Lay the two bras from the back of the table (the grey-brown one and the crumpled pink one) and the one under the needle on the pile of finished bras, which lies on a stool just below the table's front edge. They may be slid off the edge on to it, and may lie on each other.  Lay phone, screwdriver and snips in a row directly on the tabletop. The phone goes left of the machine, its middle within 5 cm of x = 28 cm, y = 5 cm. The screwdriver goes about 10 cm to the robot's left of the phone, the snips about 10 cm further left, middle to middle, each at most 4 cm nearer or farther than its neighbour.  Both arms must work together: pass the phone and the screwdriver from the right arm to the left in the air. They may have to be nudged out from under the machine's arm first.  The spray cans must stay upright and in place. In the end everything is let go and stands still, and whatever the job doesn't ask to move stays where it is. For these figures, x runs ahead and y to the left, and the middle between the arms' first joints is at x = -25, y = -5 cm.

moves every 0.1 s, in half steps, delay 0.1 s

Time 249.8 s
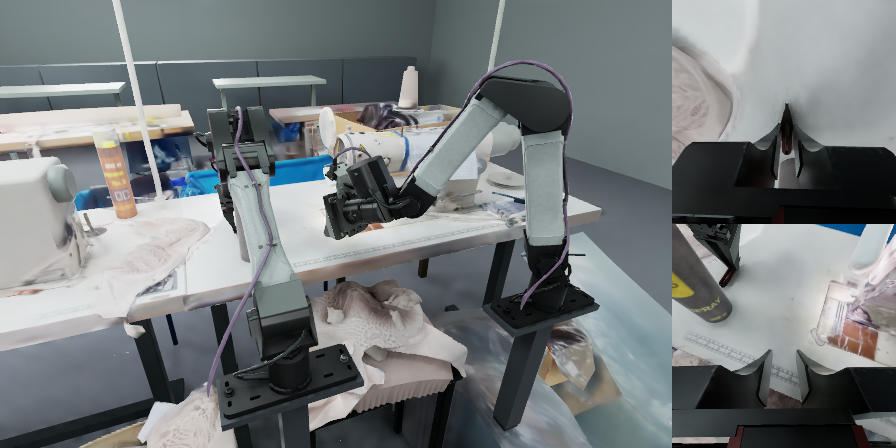C527 R493602449440539570575497566035 L433614472488595528593500537017

R487476513505498511500 L563400548524468508490
R490480511504498510500 L539404537523474507490
R494484509504500507500 L543404527519474504490
R495490503 L550412516514472503490
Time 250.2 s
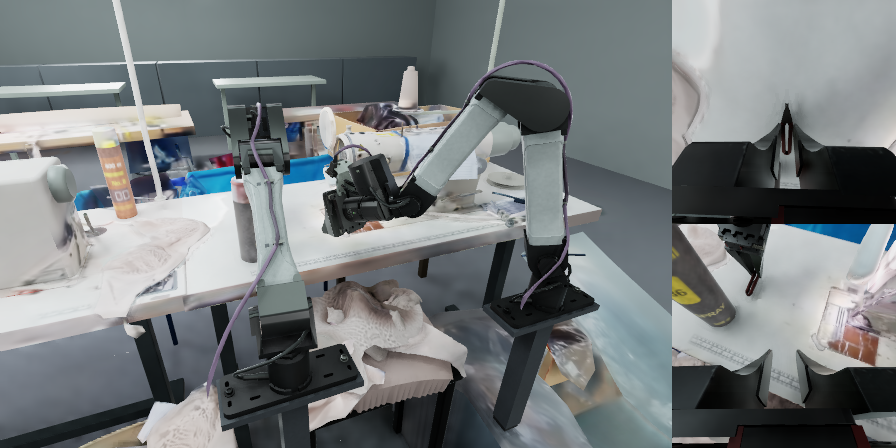C527 R492600450438536570574498567035 L444611478484594531590501544017

R497496502 L558412513511470503490
L575418500507472500490
L579428483502472496490
L550440478502476496490
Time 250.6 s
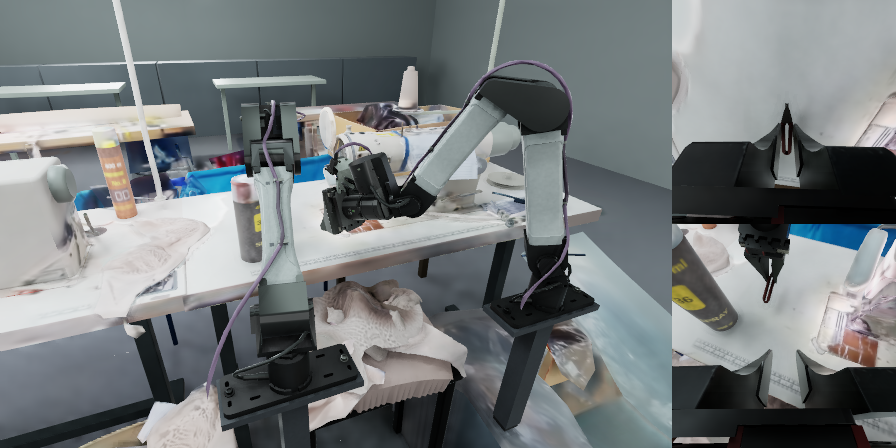C527 R491599451437533570574499567035 L453607481481593531586501551017

L543438466500476496490
L541436460499476494490
L532434461500478496490
L540432458500480496490
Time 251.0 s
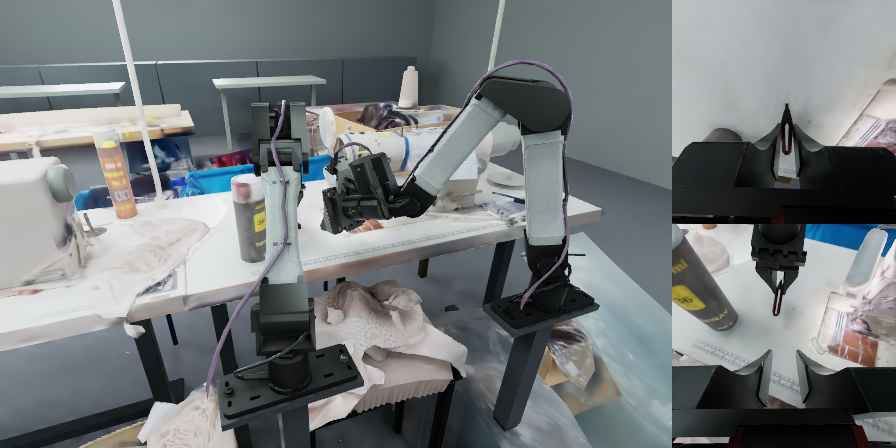C527 R491599451437533570574499567035 L464608477482596523581501558017

L537424461502482496490
L533420463504484495490
L528416469505484497490
L522418475508486497490
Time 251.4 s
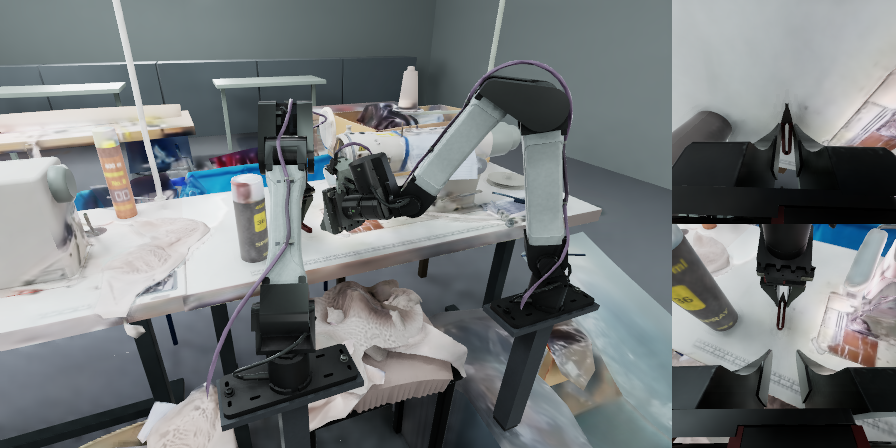C527 R491599451437533570574499567035 L470609472483597517579503562017

L518422477508488497490
L516424476508488497490
L517424478508490497490
L517424478507490496490
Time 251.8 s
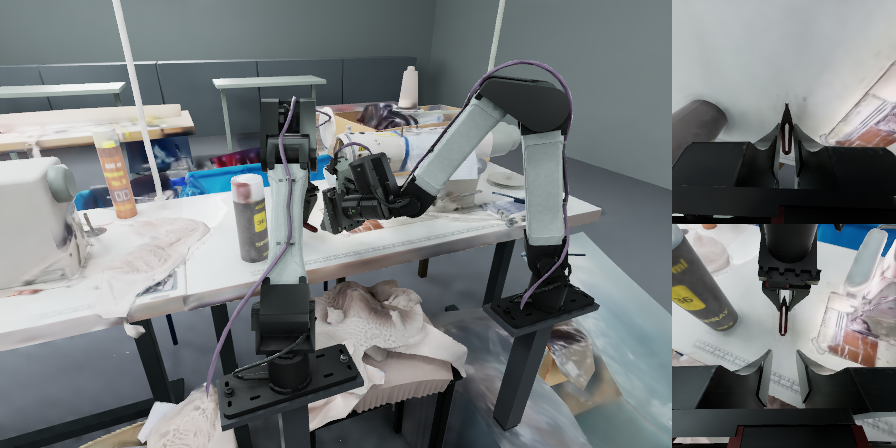C527 R491599451437533570574499567035 L473609470484597515577503564017

L517424478507490496490
L515424479507490496490
L511424484508492497490
L509424485508494497490
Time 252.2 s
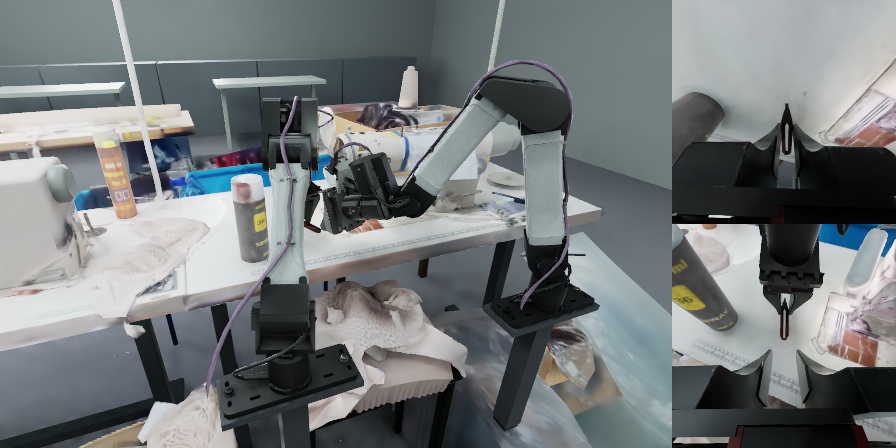C527 R491599451437533570574499567035 L475608469484598513575504565017

L507424489511494498490
L505424490511494498490
L504424491512494497490
L504424491512494497490
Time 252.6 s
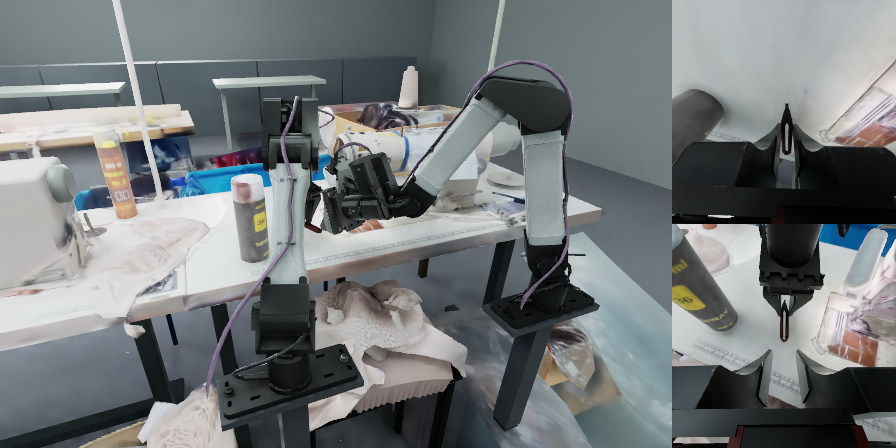C527 R491599451437533570574499567035 L475608468484598512575504566017

L505430492511496498490
L504446495509496499490
L502470496
L503488501
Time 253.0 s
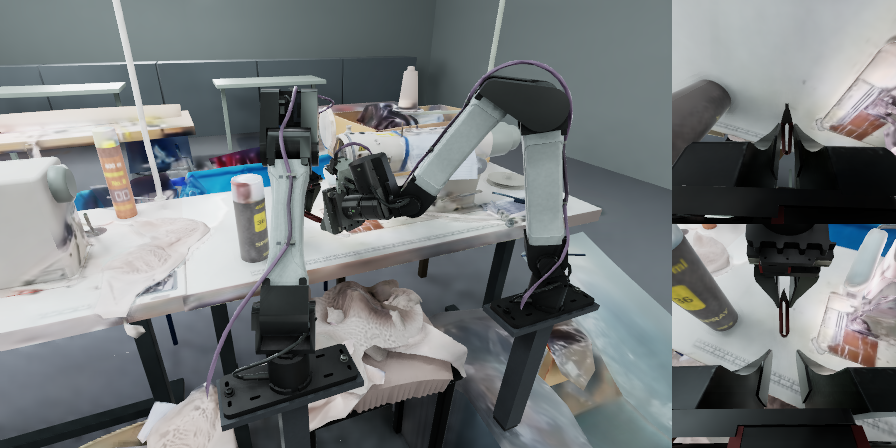C527 R491599451437533570574499567035 L475600467484597516574501567017

hold
hold
hold
L500500504
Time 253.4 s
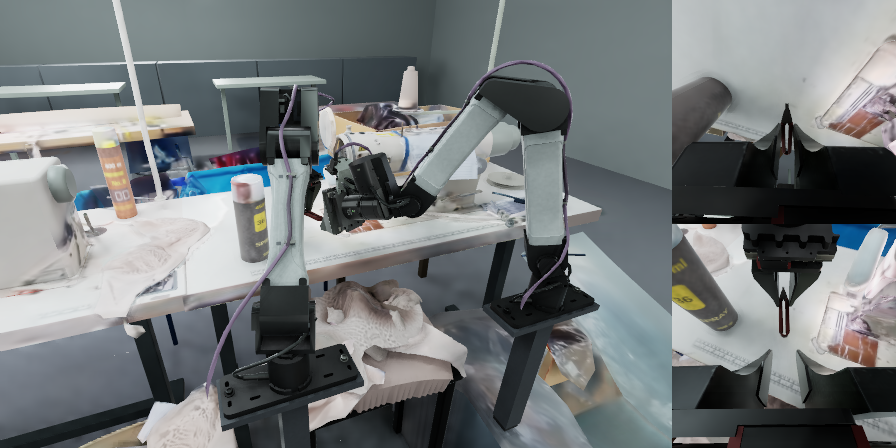C527 R491599451437533570574499567035 L476599467484597516573501568017

L500500504
L500500504
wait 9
R494498506
R489498512
R479496523
R474492530499498503500
R481490526
R482492521
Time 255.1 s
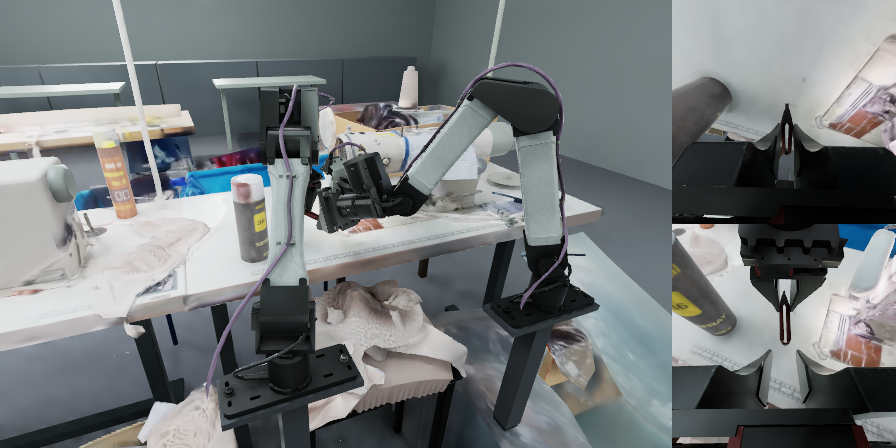C527 R488599453438534570575499567035 L476599467484597516573501568017

R482494516
R480496517
R486494518
R488494519
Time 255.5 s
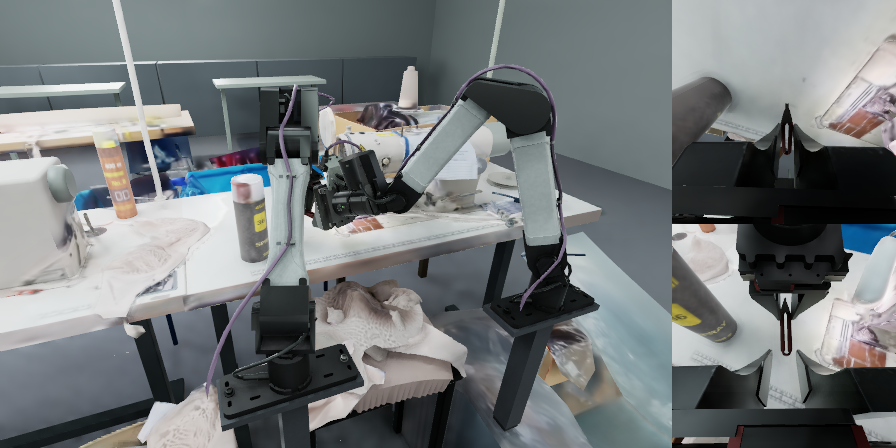C527 R485599456437534570574500567035 L476599467484597516573501568017

R487492517
R486494518503496498500
R488496515
R493496511
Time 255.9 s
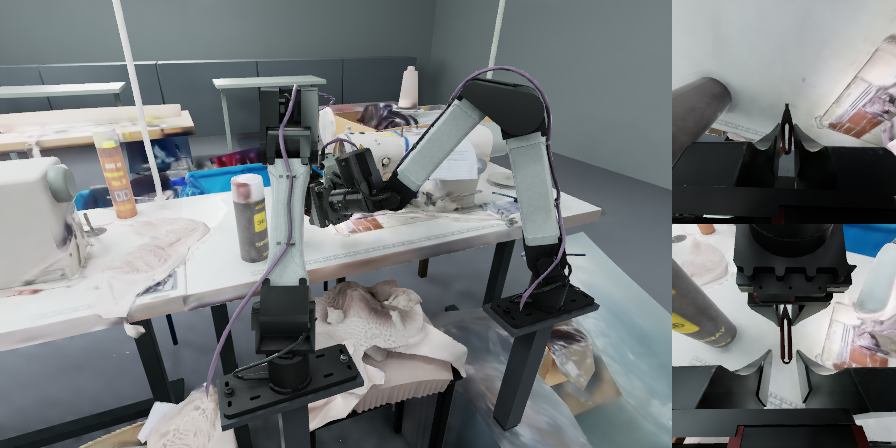C527 R484599458437534570574501567035 L476599467484597516573501568017

R497496507
R497494507
R497494507
R499494506
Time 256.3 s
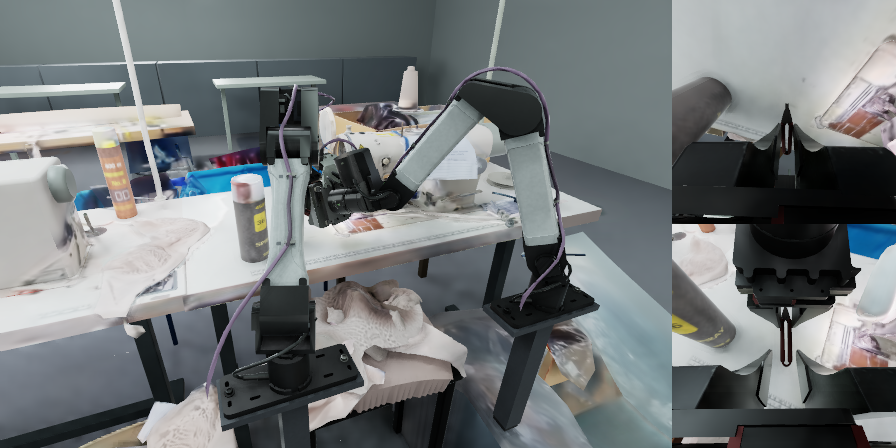C527 R483599459436534569573499568035 L476599467484597516573501568017

R499496503
hold
hold
R499498503498500501465
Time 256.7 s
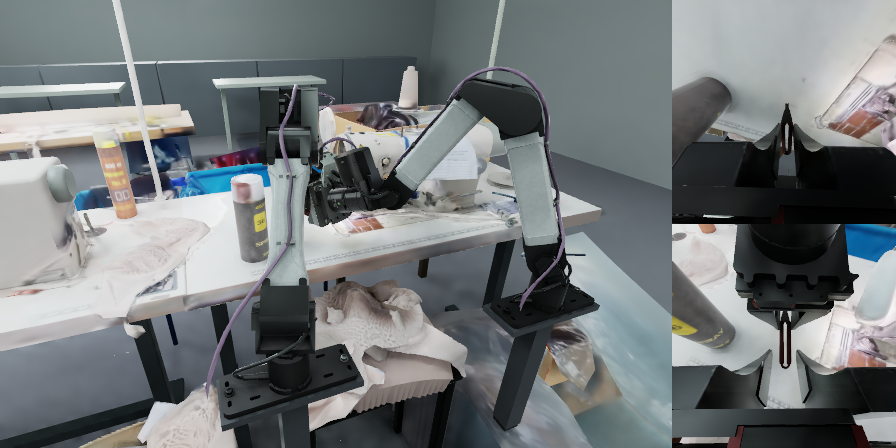C527 R483598459436534569573499568035 L476599467484597516573501568017

R500498504498500501465
R499498503498500501482
R498500501498500501485
R498498501498500501485
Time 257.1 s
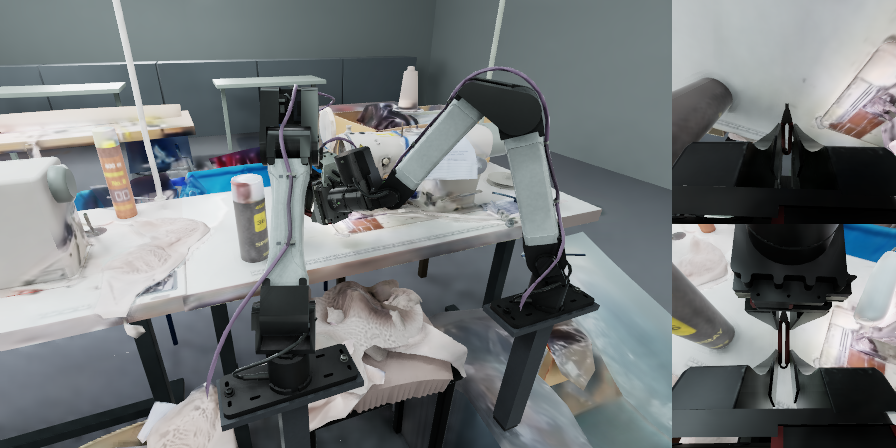C527 R483598459436534569573499568016 L475599467483597516574501568017

R500500500498500501485
hold
hold
L499500498499500498527
L499500498499500498527
L500500500499500498523
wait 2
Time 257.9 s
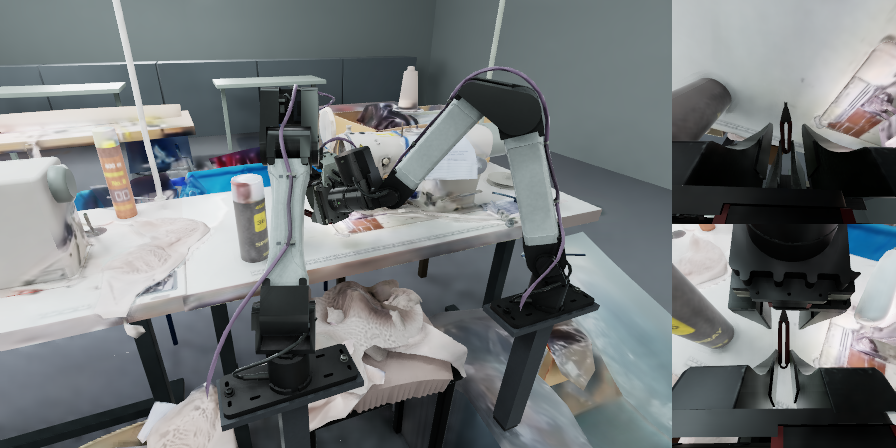C527 R483599460436535568573499569016 L476598467484597517574500568043

L498506497
L498506497
L498506497
L498506497
L498498497499500503500
L496488498
R504498495 L494468499503500505500
R510498489 L496448500507500507500
